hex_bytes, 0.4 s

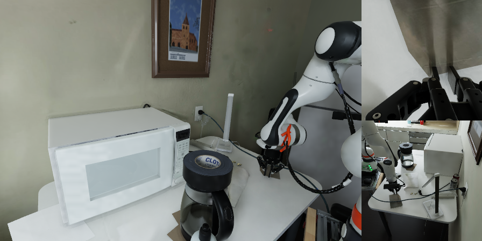R 487 537 815, 0 100 3, 77 2 -64, 20. Camera 551, 1 30 95, 100 -4 0

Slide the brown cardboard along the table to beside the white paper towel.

77D81E806807803800C67
